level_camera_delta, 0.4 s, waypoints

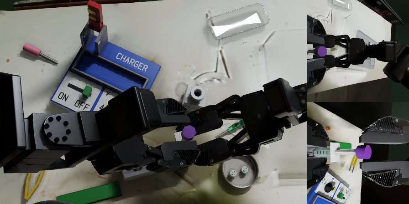R 114 726 160, -85 48 -23, -26 0 97, 20. L 101 631 157, 79 57 22, 26 0 -96, 28. Camera 857, 8 95 31, 100 -8 0

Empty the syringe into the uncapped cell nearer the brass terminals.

R501501498499500501487 L499502499500500500501
